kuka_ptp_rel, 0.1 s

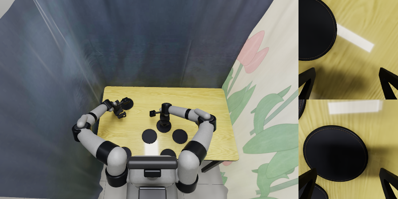R joints -66 27 -85 -87 16 49 -51, 416 -92 44, -10 0 -100, 99 -2 -10, 89. L joints -60 46 -76 -75 39 27 -38, 484 228 53, 14 -33 -93, -86 -51 5, 90. Camera -124 1 1249, 51 1 -86, 0 -100 -1

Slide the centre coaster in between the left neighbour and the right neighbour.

R: PTP_REL {A1 0.04, A2 -0.22, A3 0.05, A4 0.22, A5 -0.10, A6 -0.06, A7 -0.08}
R: GRIP(88.4)
L: PTP_REL {A1 -0.19, A2 0.01, A3 -0.32, A4 -0.22, A5 -0.23, A6 0.11, A7 -0.10}
L: GRIP(89.2)
